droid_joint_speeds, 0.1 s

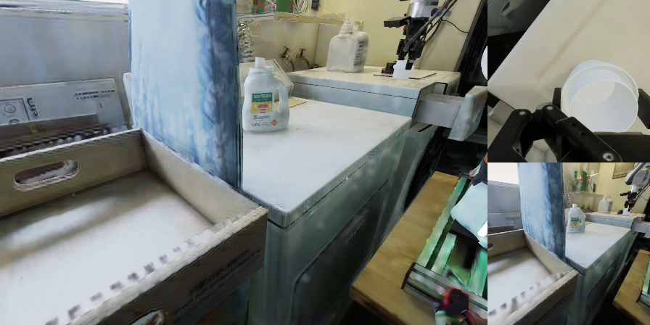R joints -55 18 1 -97 2 117 83, 392 -526 140, 4 0 -100, 67 -75 3, 73. Camera 60 645 258, 67 -59 -46, -67 -74 -2

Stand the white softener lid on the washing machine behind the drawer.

[0.00, 0.04, 0.00, 0.01, 0.01, 0.02, 0.01, 0.63]
